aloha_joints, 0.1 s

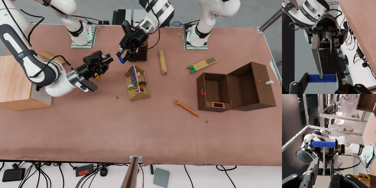R joints -29 36 49 -108 68 90 -49, 455 -138 389, -48 86 18, 5 23 -97, 29. L joints -34 10 -22 -115 143 145 -46, 469 -75 408, 80 -59 -11, 2 21 -98, 58. Camera 836 32 936, -32 -1 -95, -2 100 0
[-0.597, 0.169, -0.381, -2.012, 2.500, 2.535, -0.809, 0.65, -0.514, 0.633, 0.860, -1.890, 1.184, 1.564, -0.847, 0.33]

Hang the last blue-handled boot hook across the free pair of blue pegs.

[-0.590, 0.176, -0.377, -2.009, 2.555, 2.548, -0.827, 0.19, -0.514, 0.631, 0.860, -1.890, 1.184, 1.564, -0.847, 0.33]
